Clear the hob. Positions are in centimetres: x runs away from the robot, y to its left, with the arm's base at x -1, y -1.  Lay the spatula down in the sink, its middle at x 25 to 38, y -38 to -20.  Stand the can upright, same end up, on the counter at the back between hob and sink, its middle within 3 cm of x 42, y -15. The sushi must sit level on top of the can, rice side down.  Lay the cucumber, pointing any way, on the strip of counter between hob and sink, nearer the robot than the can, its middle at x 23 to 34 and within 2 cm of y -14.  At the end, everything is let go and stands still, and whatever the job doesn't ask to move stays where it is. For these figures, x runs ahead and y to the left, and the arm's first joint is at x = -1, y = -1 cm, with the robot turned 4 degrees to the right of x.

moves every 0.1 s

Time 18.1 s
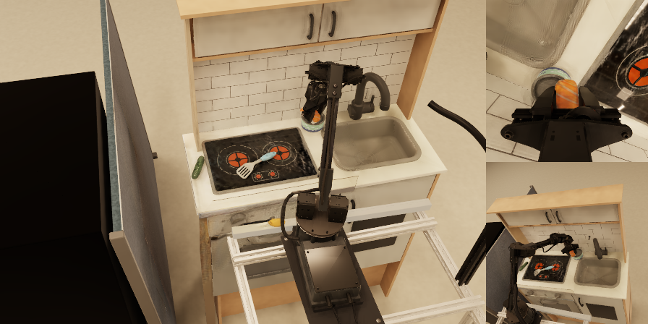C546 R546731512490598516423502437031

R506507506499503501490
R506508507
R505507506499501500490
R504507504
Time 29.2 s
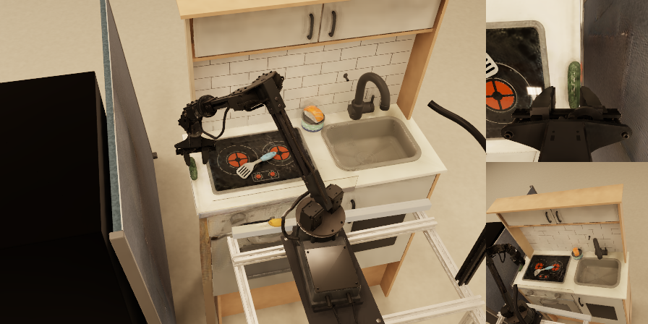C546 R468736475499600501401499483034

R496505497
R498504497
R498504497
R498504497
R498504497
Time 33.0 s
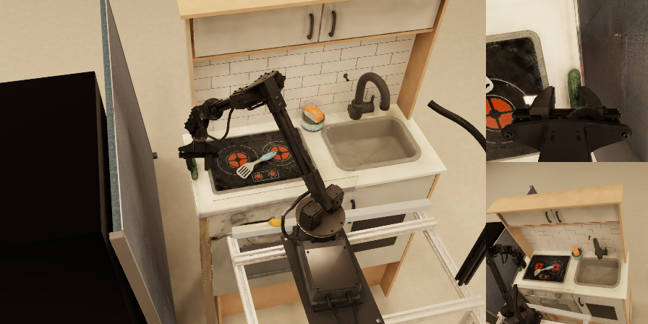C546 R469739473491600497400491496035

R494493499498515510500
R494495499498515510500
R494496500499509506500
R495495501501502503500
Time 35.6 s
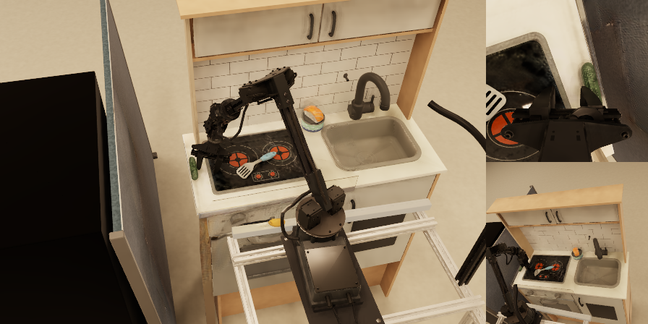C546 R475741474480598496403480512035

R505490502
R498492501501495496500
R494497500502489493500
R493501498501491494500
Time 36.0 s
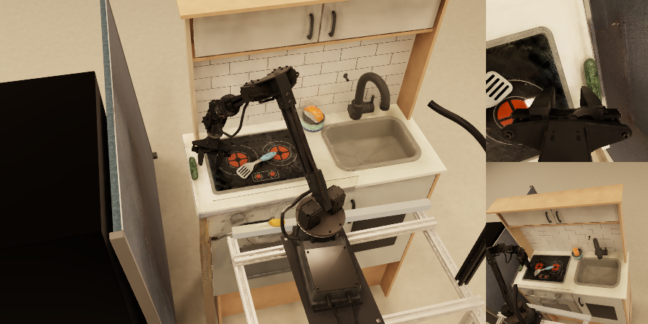C546 R475738476485599498401485505035

R492500497501491494500
R493500498501489493500
R493501497501490494500
R494503497501490493500
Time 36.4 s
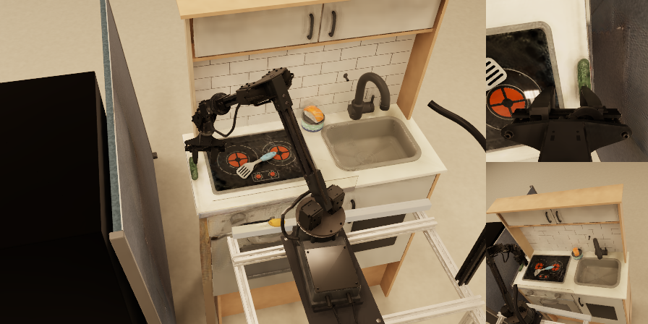C546 R473736476492600500401492491035

R494503497501489492500
R494503497501490493500
R497504496500494495500
R499505496499498497500
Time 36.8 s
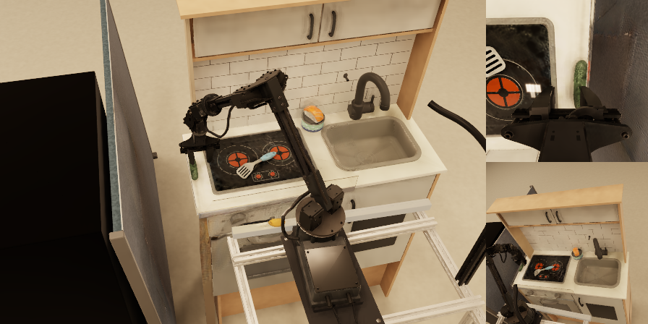C546 R471736476498600502402498481035

R501505498
R502504498
R502504498
R502504498
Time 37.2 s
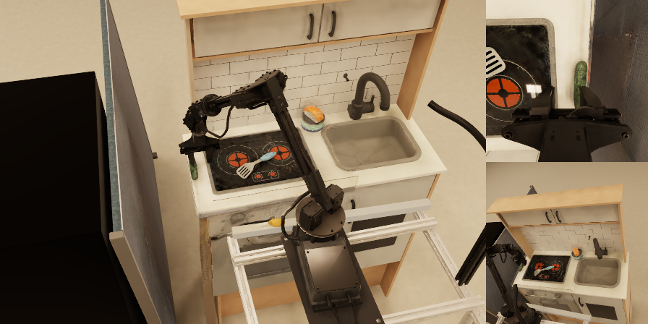C546 R471736476499600502402499481035

R501504499
R501502499
hold
hold
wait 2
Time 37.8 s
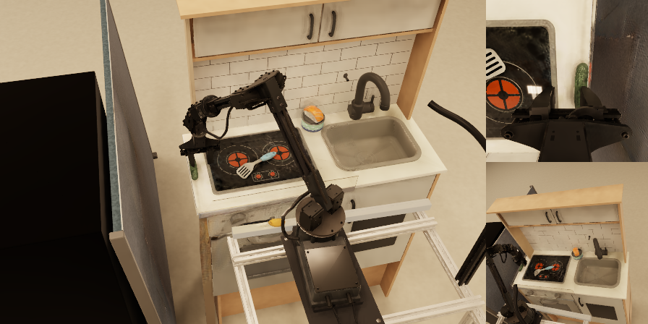C546 R471737475500600501402500480035

R500500501498500508488
R499499501496500515488
R499499502497501518494
R503500505497503518500
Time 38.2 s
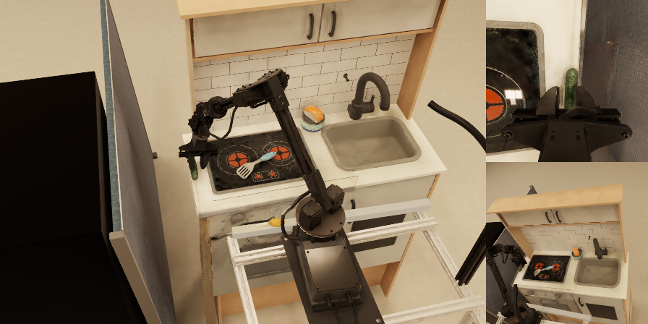C546 R468738473480598494405480478024

R503500505497504518500
R503501505497504518500
R504503504497503517500
R504503504497503517500
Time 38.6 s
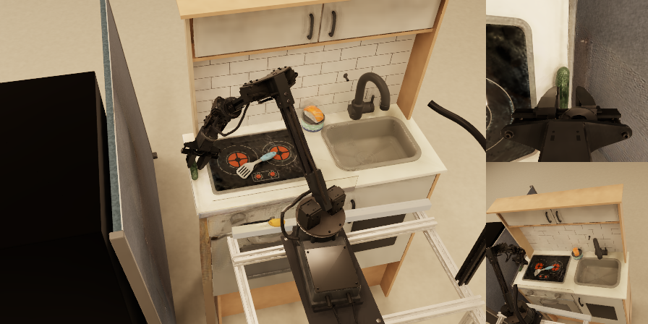C546 R466738474454588490414453479024

R506502504498503509500
R508504502498503501500
R505502501
R504502500
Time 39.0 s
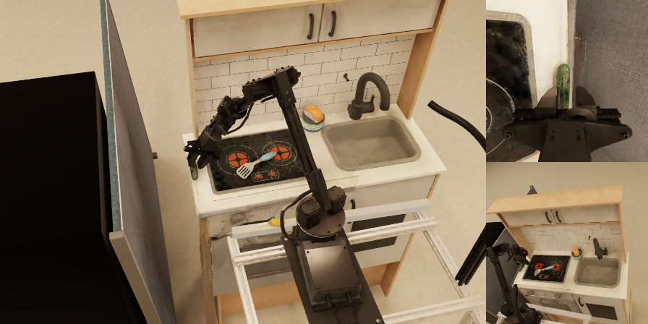C546 R467738475450586490416449482024

R503502500
R504502500
R503501501
R502500501
hold
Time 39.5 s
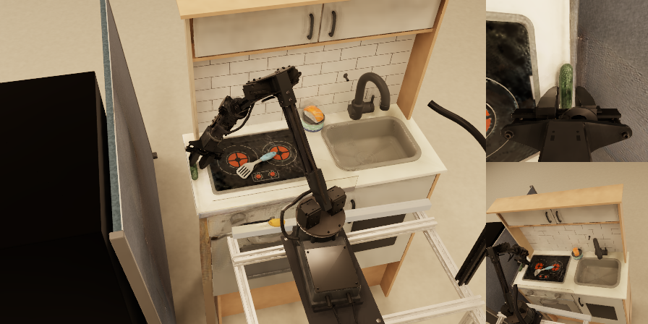C546 R468738475450586490416449483024

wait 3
R498503500
R497505500
R496507499
R495504500
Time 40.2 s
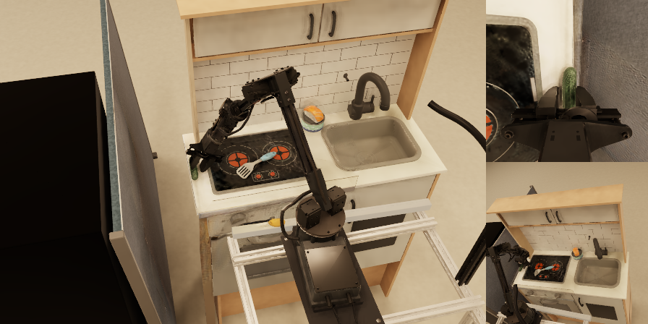C546 R468741474450586488416449484024

R495504501
R494505501
R495504501
R497503500501500500486
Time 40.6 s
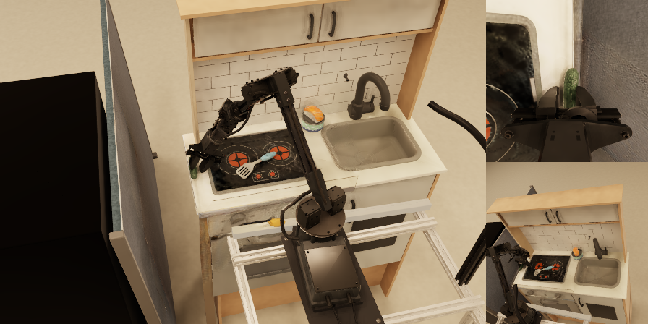C546 R467741474449585489416448485021

R497503500501500500486
R498503500501500499493
R499503500
R499503500
R499504500
R499504499501500499507
R499503500
R499503501
R498503501
R498503500
R498502501
R499503501
R498503501
R498503500
R500501501
R502500502
R506500503
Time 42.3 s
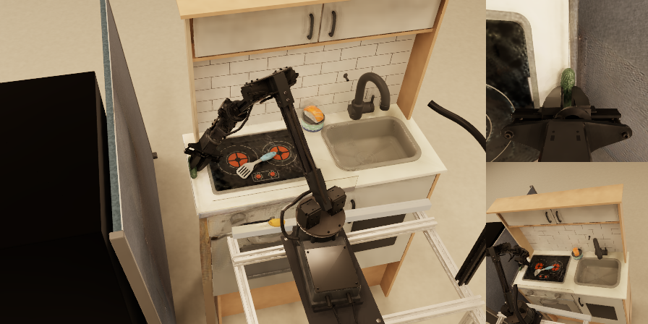C546 R466741475448585489417447484014

R508500503
R506501501
R507501502
R509501502
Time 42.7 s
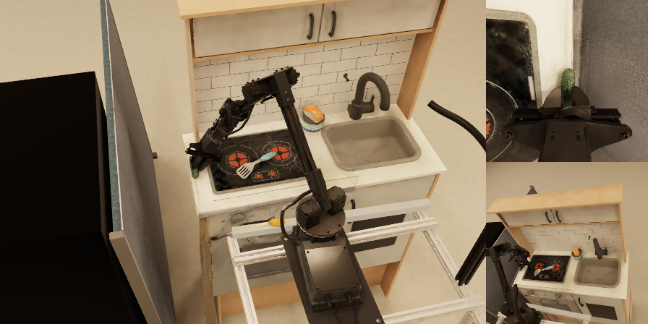C546 R468741475448585489417447483014

R510501503
R510500503
R509500503
R507501501
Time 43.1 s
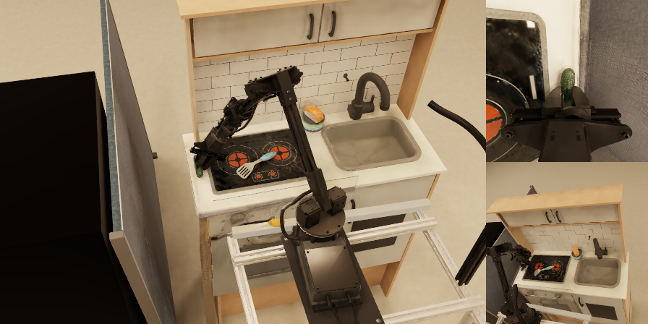C546 R470741476448585489417447483013

R505501501
R503501500
R502501501
R502501501
R502501501
R502500501
R502501501
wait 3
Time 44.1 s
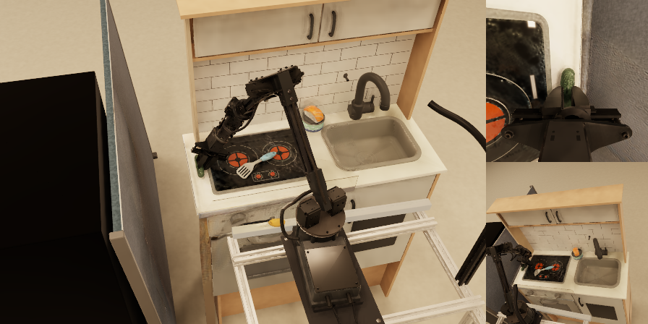C546 R471741476449585490417448483013

R498494502502500492518
R496489503503500485518
R489489501505498484510
R485490499506497485500
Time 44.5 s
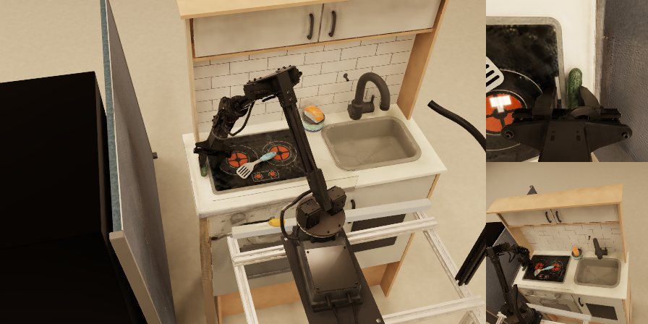C546 R475741477471595493406470485031

R485494496505496485500
R486497496504497485500
R486496496504497484500
R486495496504497484500
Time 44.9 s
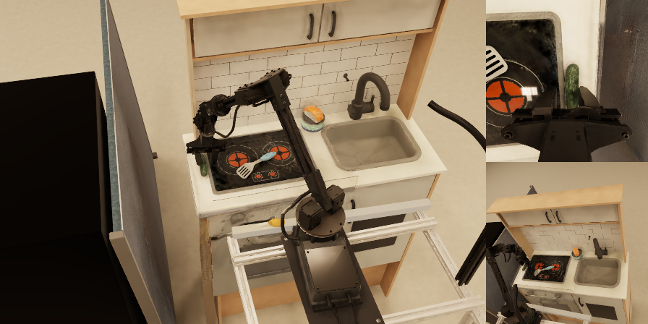C546 R474739478495600501401495484031

R487497494501497491500
R488498494500497499500
R492499496
R494498497
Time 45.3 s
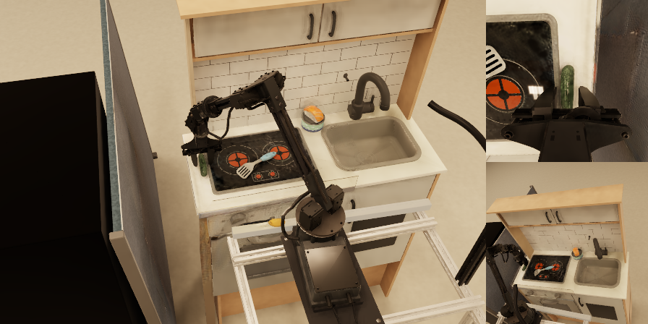C546 R472739477500600501402500482031

R494498496
R493498497
R495499498
R497499499
hold
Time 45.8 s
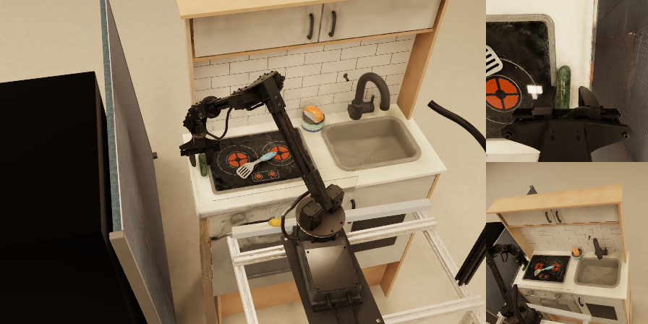C546 R471738477500600502402500481031

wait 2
R503505503500501500500
R506511507
R506513506
R503512504
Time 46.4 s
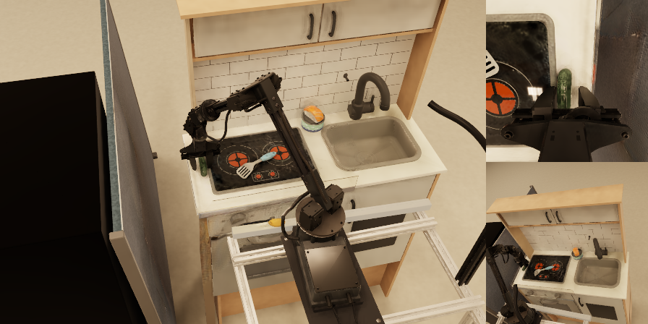C546 R471742476501600501402501481031

R502506504500501500469
R502502504500501500469
R503501503501501500482
R503501503501501500482
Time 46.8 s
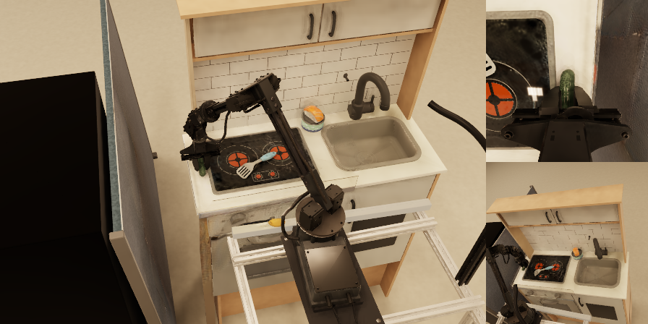C546 R471743477501600501402501481019

R502500503500501501482
R506493500
R510486498
R510482496
R509477497
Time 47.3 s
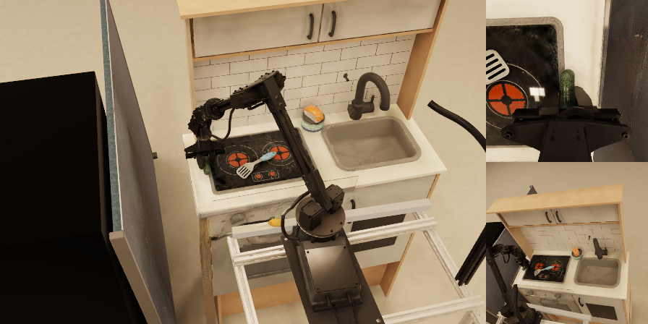C546 R474740476501600500402501482019

R506484499
R502491500
R501496499
R501497499
R501497499
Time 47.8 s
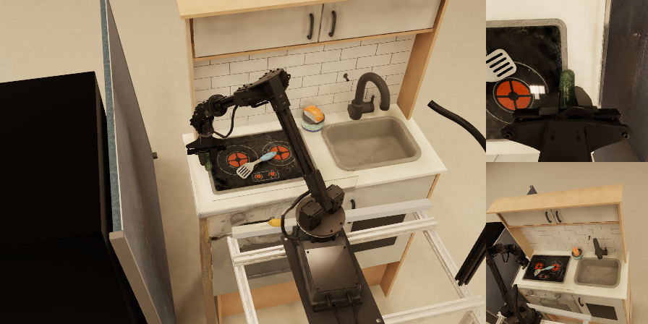C546 R475738476500600501402500482019

R501497499
R500497500
hold
hold
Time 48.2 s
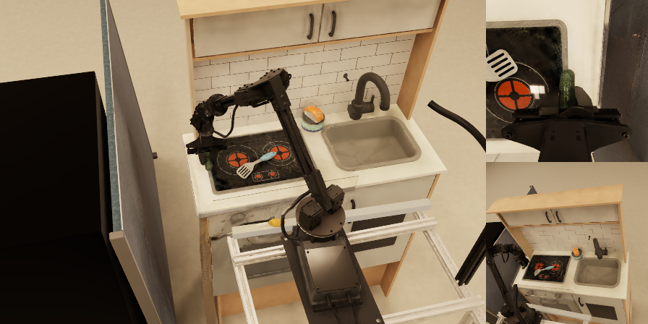C546 R475737476500600502402500482019

hold
R511499500
R521498500500501500490
R531497502501503500490
R534497504501503501490
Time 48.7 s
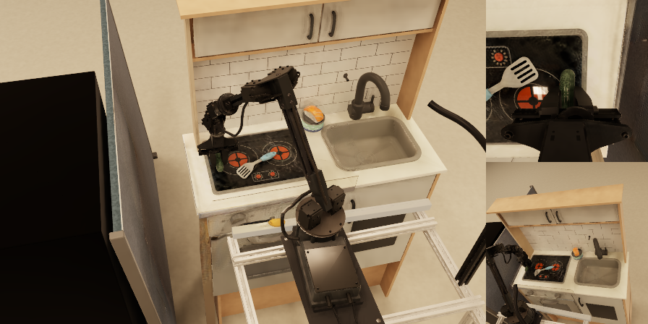C546 R484737475501600500402501482019

R536496504501504501490
R537496505501504501490
R526497505501503500490
R527497505502504500490
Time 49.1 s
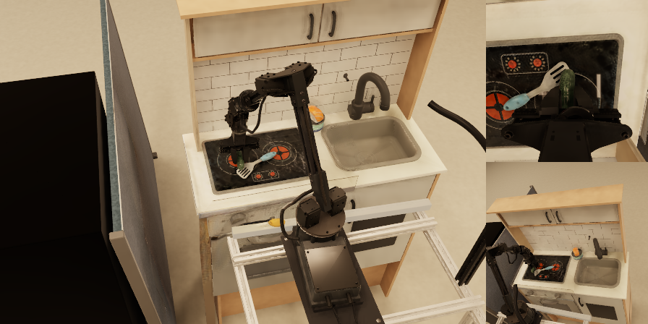C546 R497736476501600500401501485019

R532498504502503501490
R524498504501503501490
R525498505501503500490
R531498505501502500490
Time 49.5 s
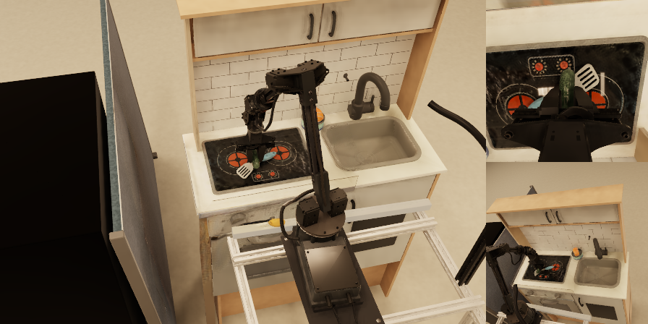C546 R507735476501600499401501485019

R536498506501504500490
R537498507502505501490
R536499506502504501490
R536498507501505500490
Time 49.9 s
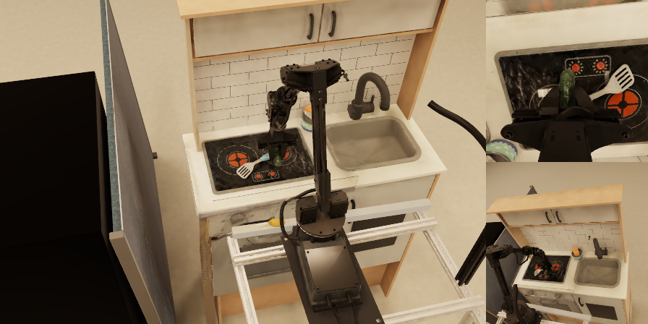C546 R521734478501600500401501488019

R536498509501505500490
R536499510501504500490
R537500510501504500490
R537502508500504500490
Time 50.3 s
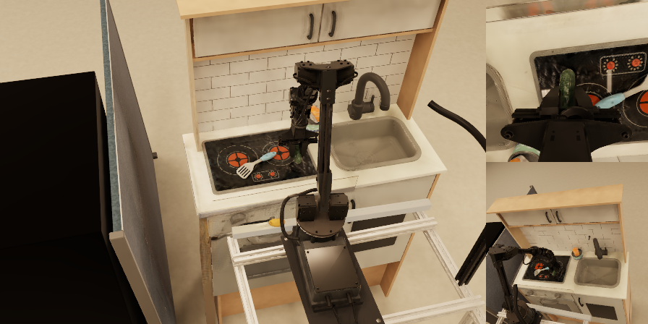C546 R534734480501600501400501490019

R538504509500505500490
R536504509500505500490
R524505506499503500490
R519509505
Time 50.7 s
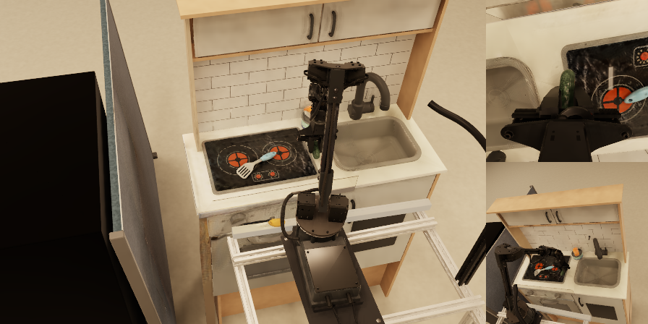C546 R545734483501600501400501494019

R516512505
R515513504500502500490
R513512504
R510509504
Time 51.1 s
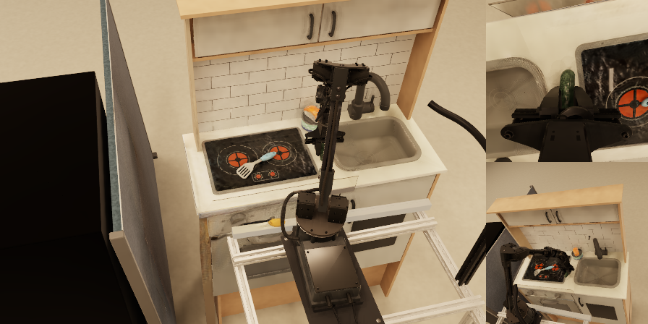C546 R550737484501600500400501495019

R506510503
R503510503
R502511502
R502511503
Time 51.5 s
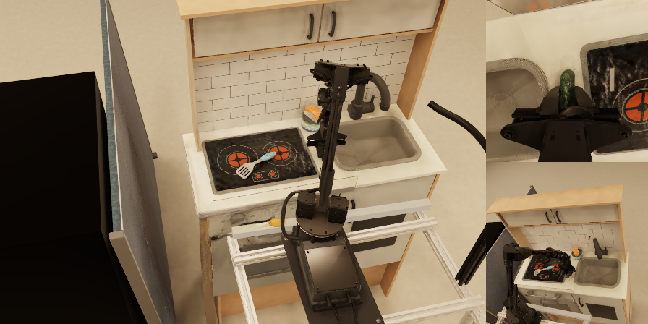C546 R551740484501600500400501495019

R501511503
R501508502
R501505502500500500514
R501503502500500499513
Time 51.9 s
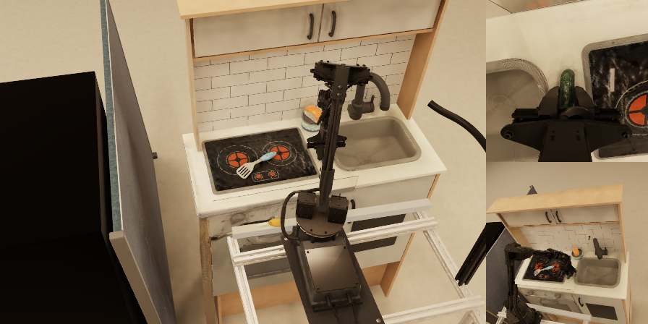C546 R551742484501600500400501495025

R501503502500500499510
R500503502
R500503503
R500502502
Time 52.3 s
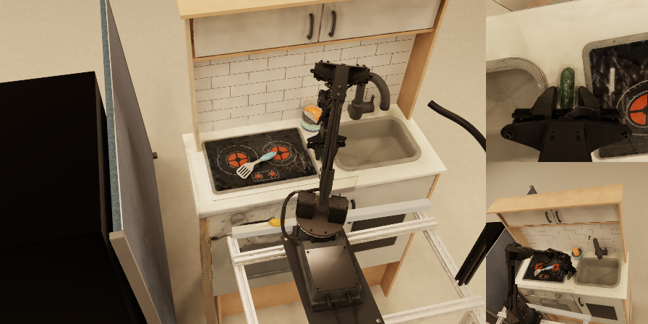C546 R551742485501600500400501495030

R500501501
hold
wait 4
R494488499500501500500
R489476499501502500500
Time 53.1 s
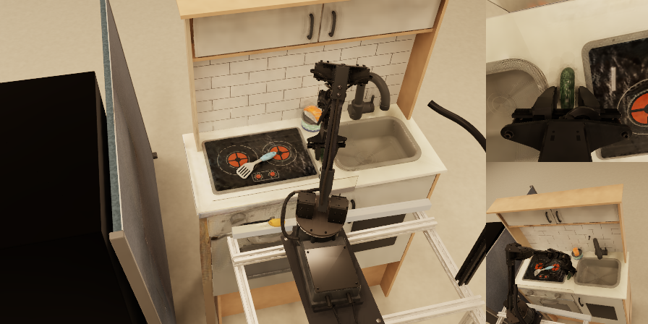C546 R551741485501600500400501498030

R480478498501510500515
R471484500501516500515
R466493497499515501508
R465495497499515501500
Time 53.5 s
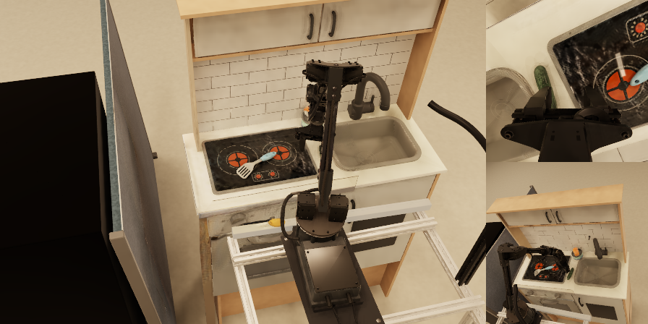C546 R542736486501600502403501523045

R466496497499516500500
R465496497500516500500
R465496498499516500500
R465495500499516500500
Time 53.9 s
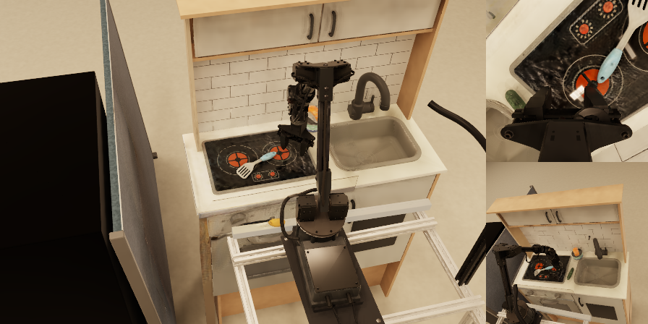C546 R530736485501600500414501551045

R476496500500507500500
R479498498500505500500
R479499498500511501500
R479500498500509501500
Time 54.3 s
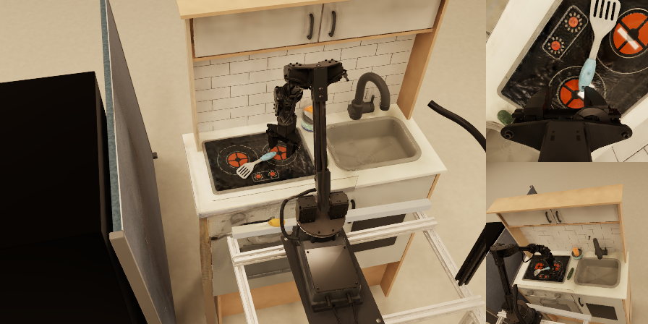C546 R522736484501600500423500563045

R486499498500504500500
R487498499500504500500
R488498499500505500500
R488498500500504500500
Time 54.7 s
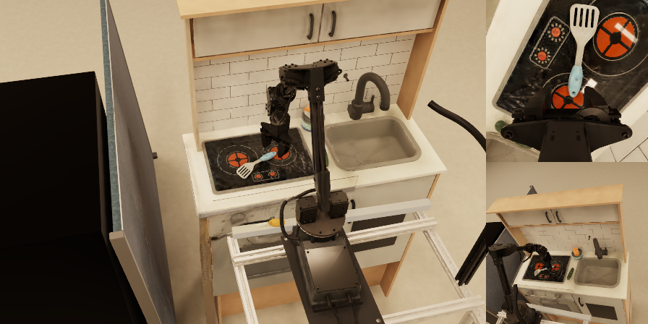C546 R518735485500600501429499570045

R489499499500504501500
R489499498499504501500
R490499497499504500500
R489500498499503500500
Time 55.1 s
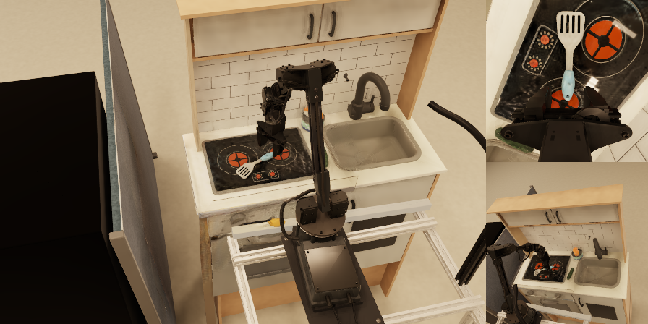C546 R515735485500600502434499575045

R492500498
R496500497
R498500497
R498500497
R498500497
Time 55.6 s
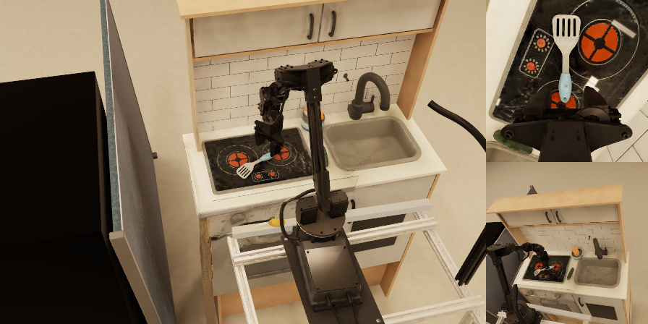C546 R514735485500600502434499575045

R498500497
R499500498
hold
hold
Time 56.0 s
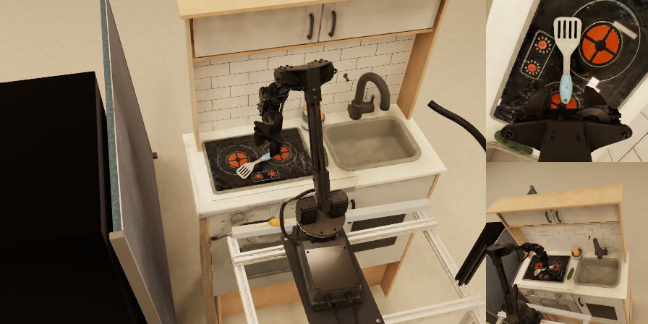C546 R513735485500600501434499575045

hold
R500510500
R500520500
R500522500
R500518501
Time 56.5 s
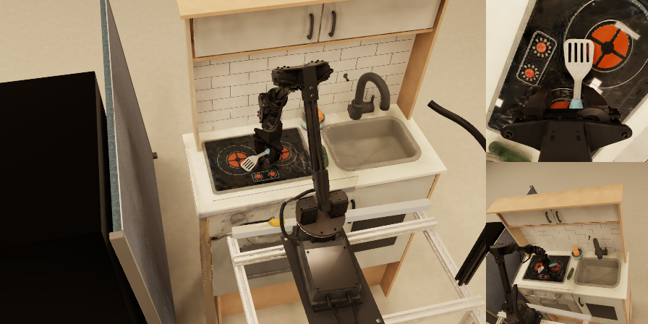C546 R513741484501600500434501575045

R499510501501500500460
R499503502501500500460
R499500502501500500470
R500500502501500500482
